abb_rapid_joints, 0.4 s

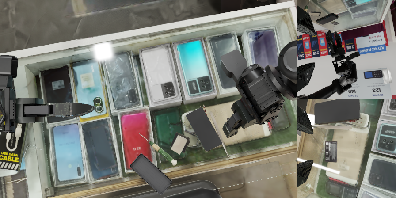R joints -89 -65 114 -113 -147 50 -59, 263 -269 51, -16 -4 -99, 24 -97 0, 56. L joints -67 55 -92 -79 105 49 -64, 359 91 181, -17 -99 -3, -17 0 99, 58. Camera 156 3 1054, 22 -5 -97, -20 -98 0
T_ROB_R: MoveAbsJ [-89.0,-64.8,114.2,-112.5,-146.9,50.1,-58.7], vmax, fine, tool0;
T_ROB_R: g_MoveTo 56.0;
T_ROB_L: MoveAbsJ [-66.5,54.9,-92.2,-79.5,105.1,48.9,-63.5], vmax, fine, tool0;
T_ROB_L: g_MoveTo 58.3;

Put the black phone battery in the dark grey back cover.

T_ROB_R: MoveAbsJ [-89.3,-65.5,114.3,-110.5,-146.8,52.0,-57.5], vmax, fine, tool0;
T_ROB_R: g_MoveTo 56.1;
T_ROB_L: g_MoveTo 58.5;
